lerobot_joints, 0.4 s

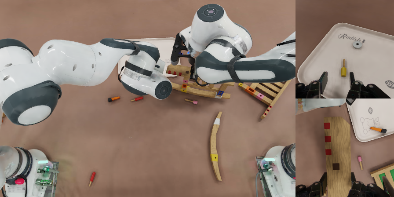R joints 10 0 36 -134 -1 132 -27, 341 -167 181, -2 -4 -100, 97 -25 -1, 43. L joints -55 38 -5 -108 66 127 -134, 442 69 39, 63 30 -72, 42 -91 -1, 42. Camera -82 7 1034, 35 2 -94, -1 -100 -2
{"right_j1.pos": 9.6, "right_j2.pos": 0.0, "right_j3.pos": 36.0, "right_j4.pos": -133.5, "right_j5.pos": -1.5, "right_j6.pos": 132.0, "right_j7.pos": -26.6, "right_grip.pos": 51, "left_j1.pos": -54.9, "left_j2.pos": 38.1, "left_j3.pos": -4.6, "left_j4.pos": -107.6, "left_j5.pos": 65.8, "left_j6.pos": 127.2, "left_j7.pos": -133.5, "left_grip.pos": 49}

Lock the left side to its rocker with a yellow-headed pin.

{"right_j1.pos": 9.6, "right_j2.pos": 0.0, "right_j3.pos": 36.0, "right_j4.pos": -133.5, "right_j5.pos": -1.5, "right_j6.pos": 132.0, "right_j7.pos": -26.6, "right_grip.pos": 4, "left_j1.pos": -55.0, "left_j2.pos": 40.7, "left_j3.pos": -3.1, "left_j4.pos": -106.0, "left_j5.pos": 68.9, "left_j6.pos": 128.7, "left_j7.pos": -134.9, "left_grip.pos": 49}
